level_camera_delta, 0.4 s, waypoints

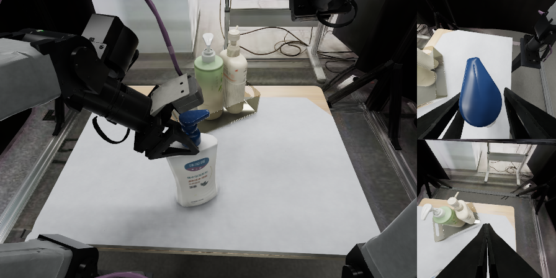R 183 220 533, -8 66 75, 99 0 10, 0. L -43 328 294, 73 68 8, 14 -3 -99, 55. Camera 543, -2 75 66, 100 3 0

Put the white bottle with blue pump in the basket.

R500500500500500500500 L500502505503498502459
